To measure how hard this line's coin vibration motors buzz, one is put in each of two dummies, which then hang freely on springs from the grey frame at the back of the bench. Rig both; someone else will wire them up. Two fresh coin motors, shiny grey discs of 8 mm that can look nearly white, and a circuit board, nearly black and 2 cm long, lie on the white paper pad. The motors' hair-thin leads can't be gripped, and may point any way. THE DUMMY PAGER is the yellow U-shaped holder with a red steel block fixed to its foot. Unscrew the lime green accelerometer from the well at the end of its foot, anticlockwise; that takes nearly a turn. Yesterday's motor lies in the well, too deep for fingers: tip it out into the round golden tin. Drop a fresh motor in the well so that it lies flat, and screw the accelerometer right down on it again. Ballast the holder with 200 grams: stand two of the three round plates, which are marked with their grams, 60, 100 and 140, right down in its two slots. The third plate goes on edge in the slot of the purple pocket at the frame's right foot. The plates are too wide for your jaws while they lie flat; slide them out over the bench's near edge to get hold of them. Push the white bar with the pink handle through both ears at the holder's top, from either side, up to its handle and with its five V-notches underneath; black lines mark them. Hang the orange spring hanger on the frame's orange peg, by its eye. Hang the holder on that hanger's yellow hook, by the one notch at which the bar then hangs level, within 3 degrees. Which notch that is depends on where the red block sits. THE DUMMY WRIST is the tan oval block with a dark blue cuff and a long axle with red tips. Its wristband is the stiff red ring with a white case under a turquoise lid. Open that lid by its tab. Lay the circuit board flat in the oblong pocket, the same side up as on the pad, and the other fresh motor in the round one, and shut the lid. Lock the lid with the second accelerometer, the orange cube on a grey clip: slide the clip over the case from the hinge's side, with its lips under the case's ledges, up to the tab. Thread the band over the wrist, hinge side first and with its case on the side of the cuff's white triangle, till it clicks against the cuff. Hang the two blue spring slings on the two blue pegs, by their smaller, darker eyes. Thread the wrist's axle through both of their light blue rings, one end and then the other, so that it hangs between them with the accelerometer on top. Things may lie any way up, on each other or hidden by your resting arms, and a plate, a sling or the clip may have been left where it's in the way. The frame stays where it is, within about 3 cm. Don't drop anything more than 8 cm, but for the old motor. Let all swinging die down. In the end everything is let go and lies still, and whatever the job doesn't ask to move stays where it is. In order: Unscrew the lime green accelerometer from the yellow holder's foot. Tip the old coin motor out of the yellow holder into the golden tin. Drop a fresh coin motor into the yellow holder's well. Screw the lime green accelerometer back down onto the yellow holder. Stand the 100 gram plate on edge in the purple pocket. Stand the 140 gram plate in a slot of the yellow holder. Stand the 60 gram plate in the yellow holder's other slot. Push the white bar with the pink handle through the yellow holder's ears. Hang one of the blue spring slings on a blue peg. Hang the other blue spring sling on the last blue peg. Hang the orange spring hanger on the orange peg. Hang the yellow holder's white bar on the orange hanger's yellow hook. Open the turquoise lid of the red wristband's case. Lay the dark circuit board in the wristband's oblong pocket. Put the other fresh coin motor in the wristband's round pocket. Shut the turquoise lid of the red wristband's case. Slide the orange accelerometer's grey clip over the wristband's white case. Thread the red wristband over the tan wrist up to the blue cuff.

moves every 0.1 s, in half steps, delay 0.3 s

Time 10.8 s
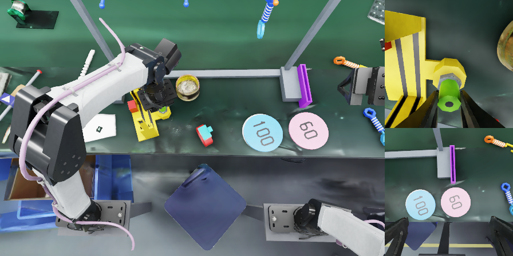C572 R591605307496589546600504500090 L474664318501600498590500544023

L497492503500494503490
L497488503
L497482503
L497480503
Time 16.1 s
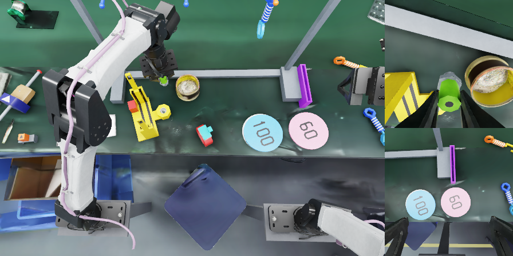C572 R591605307496589546600504500090 L475658341501600500596499528023

L492546500
L492544500
L490544499
L489546498
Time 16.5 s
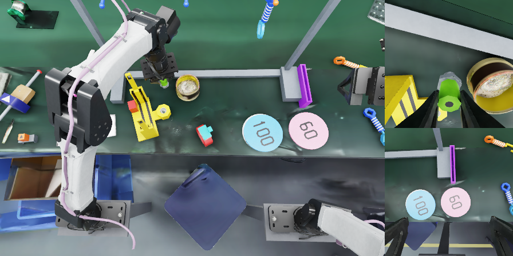C572 R591605307496589546600504500090 L475662341501600500596499527023

L489544498
L489542498
L490538496
L490534496
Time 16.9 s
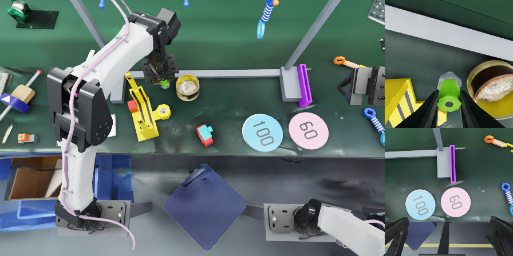C572 R591605307496589546600504500090 L475664341501600500596499527023

L490532496
L490532496493500502490
L488532495493500502490
L490528496
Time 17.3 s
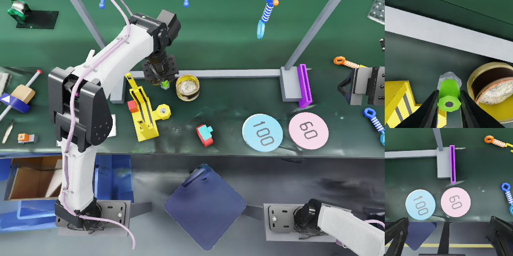C572 R591605307496589546600504500090 L475665341501600500596499527023

L494516497
hold
hold
L500500500501500499514
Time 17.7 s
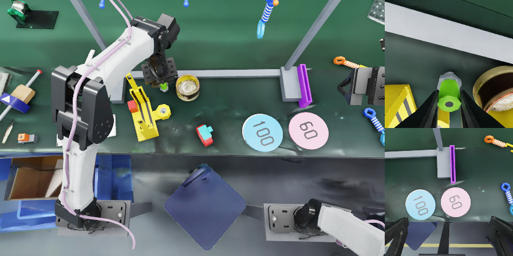C572 R591605307496589546600504500090 L474668341500600498596501527023

L501500499501500499512
L500500500501500499511
L501494501
L501492501
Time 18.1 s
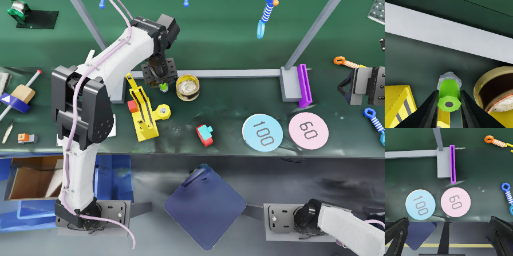C572 R591605307496589546600504500090 L473669341500600498596501527029

L503492500
L503492500
L503492500
L503492500
L501494501
L501494501
L500494500
L501494501
L500494500
L500494500
L500494500
L500494500
L500494500
L500494500
L500496500
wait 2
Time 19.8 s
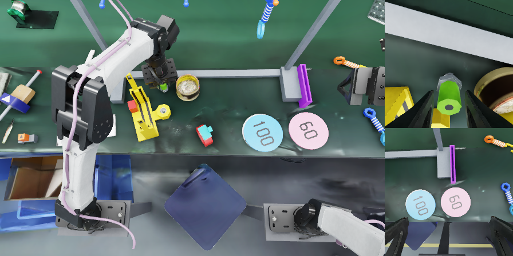C572 R591605307496589546600504500090 L473669341500600498596500527034

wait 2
L500494500
L499488501
L499478501503500500500
L499470504
L497462506
L497460506
